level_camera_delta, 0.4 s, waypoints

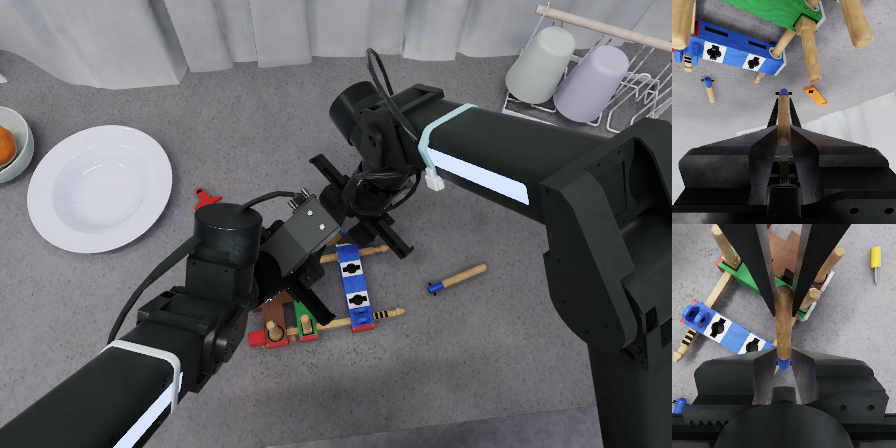R 8 652 251, -33 93 -17, -66 -10 75, 14. L -22 610 219, 51 67 54, -65 -11 75, 11. Camera 756, 1 92 38, 100 -1 0

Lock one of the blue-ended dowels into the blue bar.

R500500500500500500514 L500501500500500500489
